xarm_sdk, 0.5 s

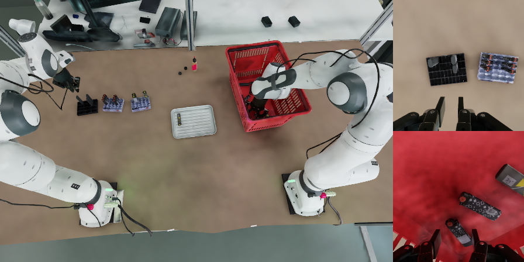R 395 -324 33, -32 18 -93, -49 -87 0, 49. L 522 644 213, 0 0 -100, 2 -100 0, 22. Camera -175 15 1166, 41 -1 -91, -5 -100 -1
right.set_servo_cartesian([394.9, -324.1, 33.0, 179.8, 21.7, -29.7])
right.set_gripper_position(473)
left.set_servo_cartesian([522.2, 643.9, 212.9, 180.0, 0.1, 1.4])
left.set_gripper_position(213)

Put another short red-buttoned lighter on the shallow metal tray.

right.set_servo_cartesian([394.2, -324.4, 22.6, 179.9, 22.0, -29.7])
right.set_gripper_position(482)
left.set_servo_cartesian([522.2, 644.1, 212.9, 180.0, 0.1, 1.4])
left.set_gripper_position(210)
